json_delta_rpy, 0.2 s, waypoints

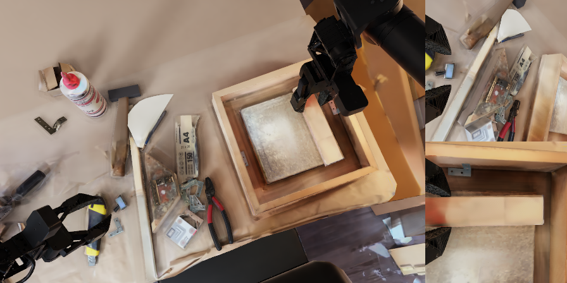R 403 -303 63, -21 2 -98, -2 100 3, 44. L 319 247 83, 25 -64 -73, -93 -37 0, 46. Camera 205 18 983, 20 -7 -98, -32 -95 0

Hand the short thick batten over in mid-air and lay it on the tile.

{"right": {"rotation": {"roll": 0.0, "pitch": 0.0, "yaw": -0.1}, "grip": 0.65}, "left": {"position": {"x": 0.5, "y": -2.7, "z": -4.6}, "rotation": {"roll": 1.1, "pitch": 0.2, "yaw": -1.5}, "grip": 0.47}}
